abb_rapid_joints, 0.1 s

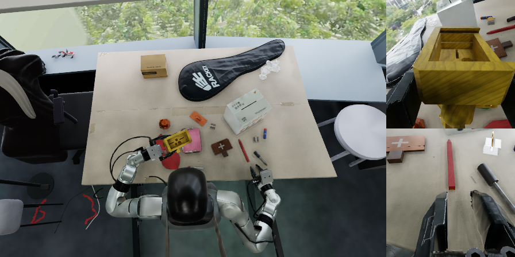R joints 42 -29 -33 -10 35 -4 47, 144 -307 35, 88 25 -40, 26 -96 -1, 24. L joints -7 58 5 -35 -37 14 -41, 250 66 163, 42 -89 -18, -87 -34 -35, 62. Camera 3 -15 1039, 33 -2 -94, -6 -100 0
T_ROB_R: MoveAbsJ [42.0,-28.7,-32.6,-10.0,34.6,-3.7,46.6], vmax, fine, tool0;
T_ROB_R: g_MoveTo 23.7;
T_ROB_L: MoveAbsJ [-7.4,57.8,4.7,-34.7,-36.9,14.4,-41.2], vmax, fine, tool0;
T_ROB_L: g_MoveTo 62.1;

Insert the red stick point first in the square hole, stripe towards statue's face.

T_ROB_R: MoveAbsJ [42.2,-28.8,-32.4,-10.5,34.7,-3.7,46.8], vmax, fine, tool0;
T_ROB_R: g_MoveTo 25.0;
T_ROB_L: g_MoveTo 21.2;
